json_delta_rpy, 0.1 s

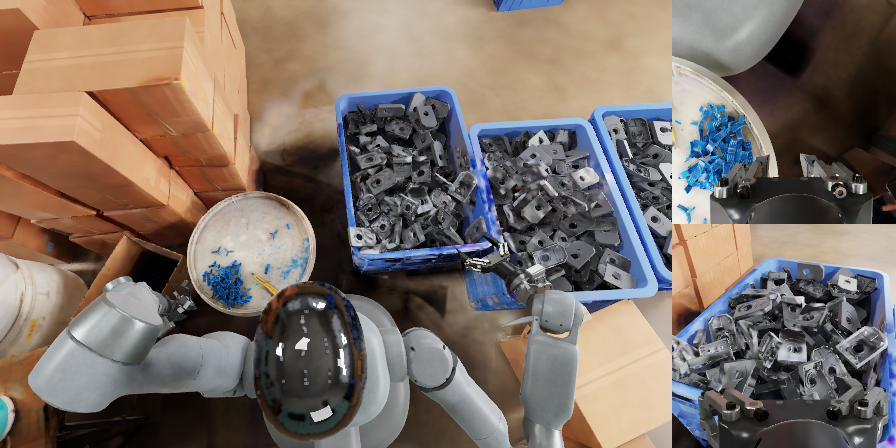R 302 -454 216, 76 33 -57, 39 -92 0, 97. L 143 423 160, 2 0 -100, -62 79 -1, 34. Camera 50 -33 1153, 34 -1 -94, -5 -100 -1

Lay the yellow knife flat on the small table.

{"left": {"position": {"x": 10.3, "y": -22.2, "z": -8.6}, "rotation": {"roll": 0.5, "pitch": 0.5, "yaw": 2.0}}}
